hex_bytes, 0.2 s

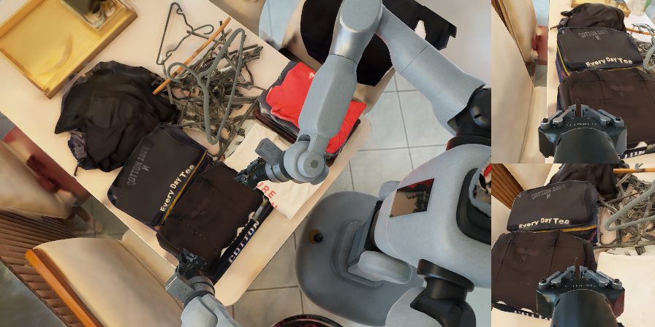R -18 1178 276, -55 83 7, 46 23 86, 9. L -165 1180 66, -30 79 54, 69 -22 70, 10. Camera 1335, 1 97 26, 100 -1 0

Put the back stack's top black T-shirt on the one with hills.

80181B808806804804A827F27DD7F98037F480CA7E
